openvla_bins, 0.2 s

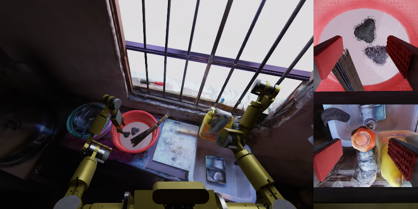R 562 151 1049, 0 62 79, -94 -26 20, 62. L -261 187 1262, 14 62 77, 6 -78 62, 59. Camera 1396, 0 -62 -78

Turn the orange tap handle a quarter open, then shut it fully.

131 142 146 129 127 127 197 128 128 128 128 128 128 190
